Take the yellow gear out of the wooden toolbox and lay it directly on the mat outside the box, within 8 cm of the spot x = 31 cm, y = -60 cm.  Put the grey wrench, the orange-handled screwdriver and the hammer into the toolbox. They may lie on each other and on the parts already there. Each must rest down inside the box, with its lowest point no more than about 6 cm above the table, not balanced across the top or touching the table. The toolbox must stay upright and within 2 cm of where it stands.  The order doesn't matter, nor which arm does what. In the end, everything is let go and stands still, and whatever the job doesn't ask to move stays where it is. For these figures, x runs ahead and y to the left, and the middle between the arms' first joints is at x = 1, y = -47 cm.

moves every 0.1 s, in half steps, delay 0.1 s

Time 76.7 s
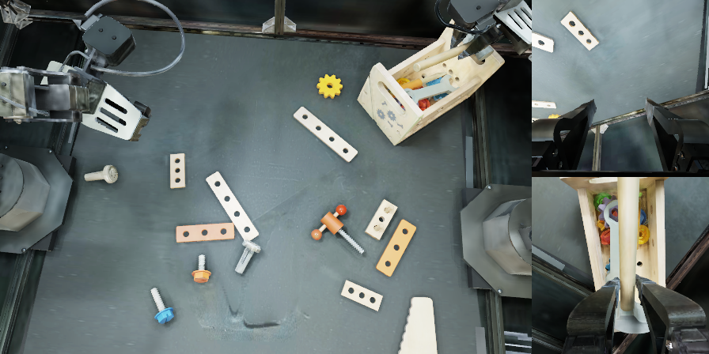C573 R581639348480597489453500588014 L444638322519589541414495551060

R498568498
R498574498
R496564498
R496554498
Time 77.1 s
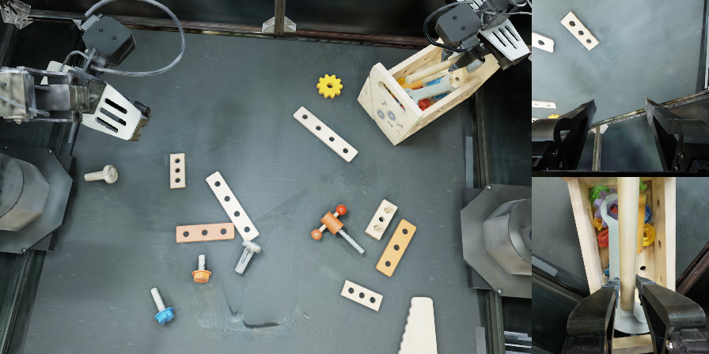C573 R582651348481597489453500589014 L444638322519589541414495551060

R494540498
R494532496
R494528496
R494526496
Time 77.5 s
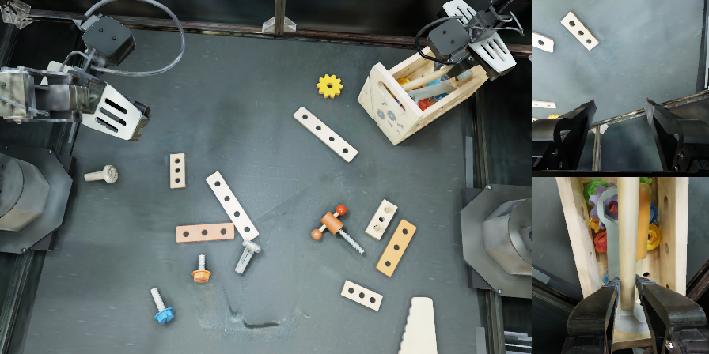C573 R581657348480597489454500589014 L444638322519589541414495551060

R496522498
R494518498
R496516496
R496516496
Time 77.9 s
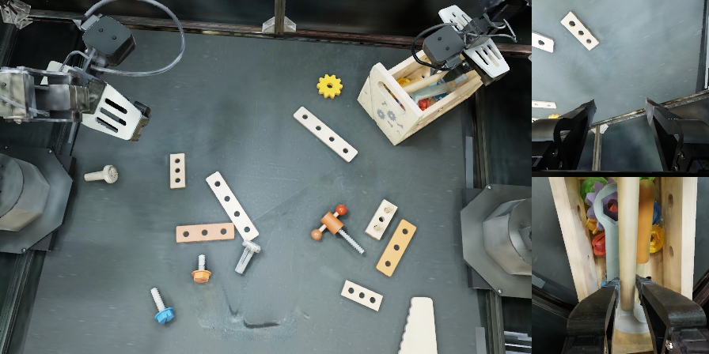C573 R581661348480597489454500589014 L444638322519589541414495551060

R494514496
R494508498
R494504498
R496502496
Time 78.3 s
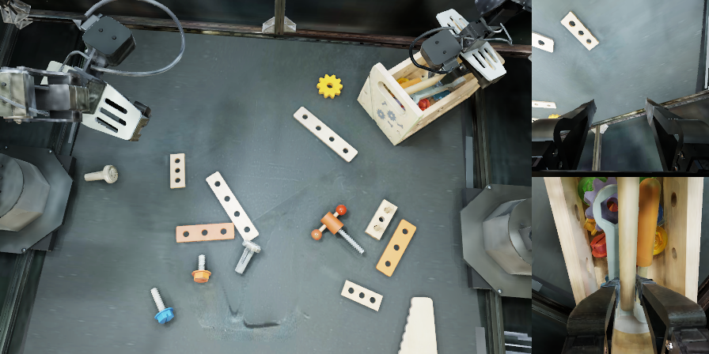C573 R581662348480597489454500589014 L444638322519589541414495551060

R496500496
R494500496
R496500496
hold
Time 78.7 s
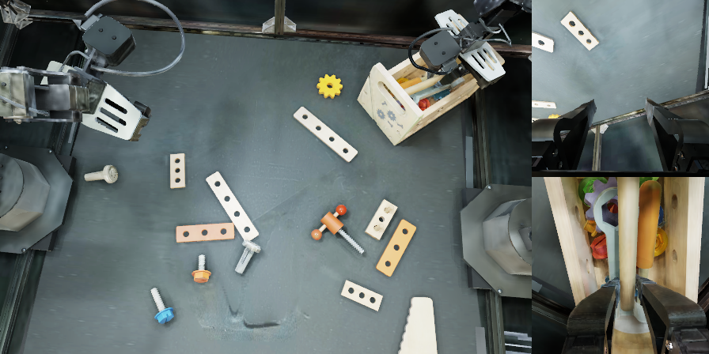C573 R581663348481597489453501588014 L444638322519589541414495551060

hold
hold
hold
R500498500502500498514
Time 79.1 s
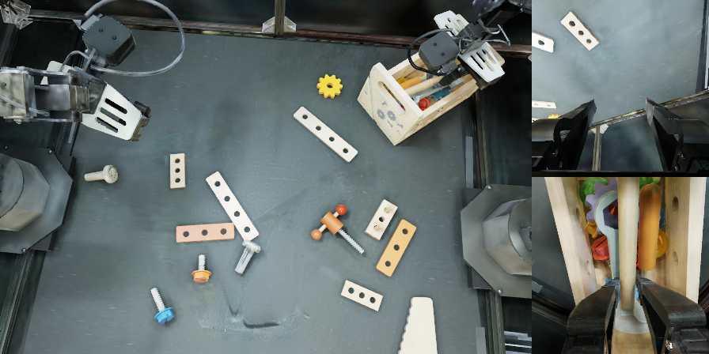C573 R581663348481597489453501588014 L444638322519589541414495551060

R500498502502500498509
R500496502502500500506
hold
hold
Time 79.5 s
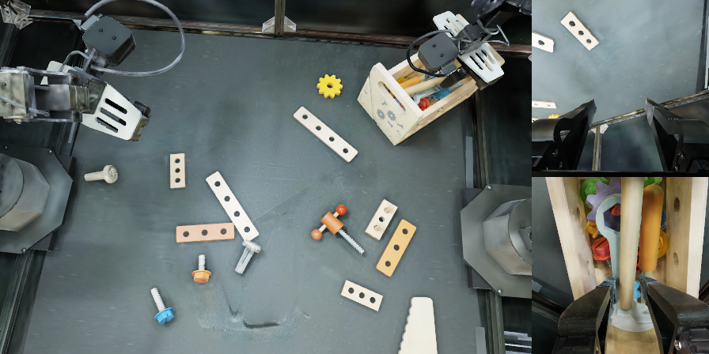C573 R581663348481598489452500588023 L444638322519589541414495551060

hold
R500474502
R502450500
R502420496
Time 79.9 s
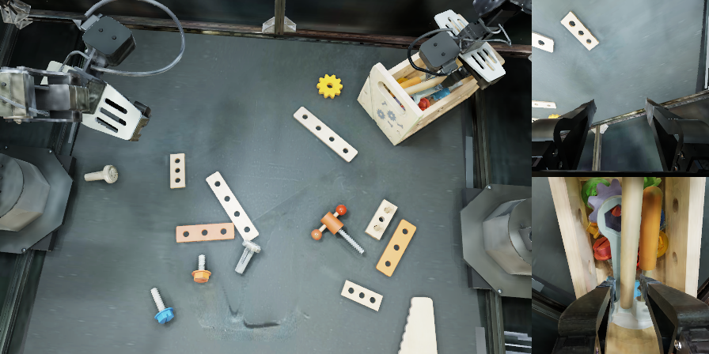C573 R581659347481598489452501588023 L444638322519589541414495551060

R504402496
R516402471
R526410446
R528428444
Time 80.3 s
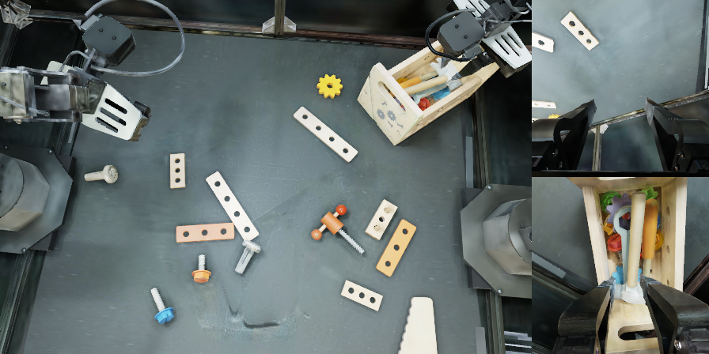C573 R582643342481598490452499588023 L444638322519589541414495551060

R526448444
R517474467
R509492485
R506502498
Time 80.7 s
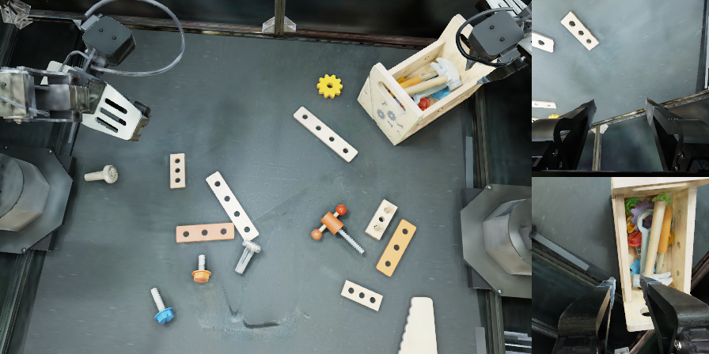C573 R585636335481598491452499588023 L444638322519589541414495551060

R504504500
R504504500
R504504502
R502504500
R500504502
hold
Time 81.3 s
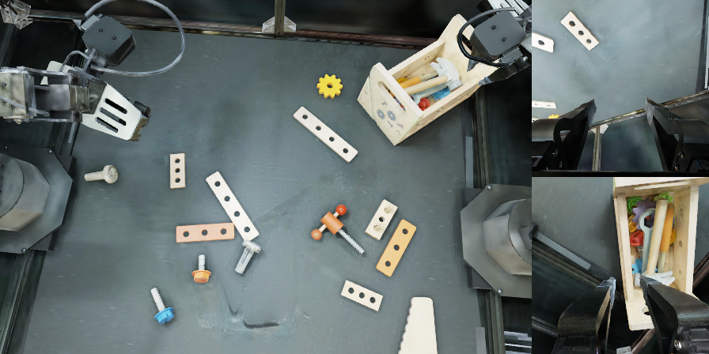C573 R586636335481598490452500588023 L444638322519589541414495551060

hold
hold
hold
hold
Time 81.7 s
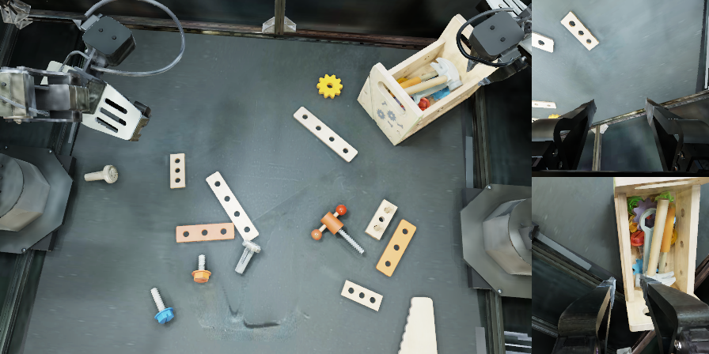C573 R586636335481598490452500588023 L444638322519589541414495551060

hold
hold
hold
hold
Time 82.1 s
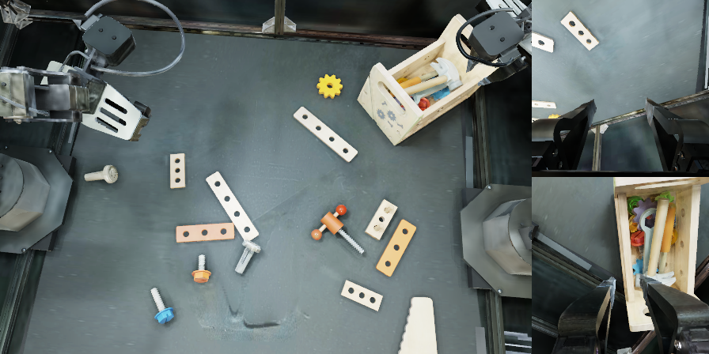C573 R586636335481598490452500588023 L444638322519589541414495551060

hold
hold
hold
hold
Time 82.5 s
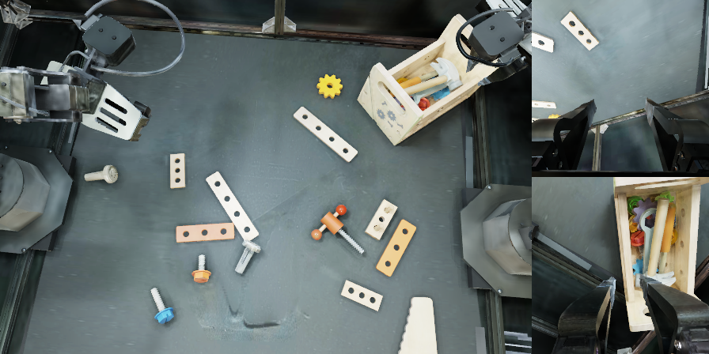C573 R586636335481598490452500588023 L444638322519589541414495551060

hold
hold
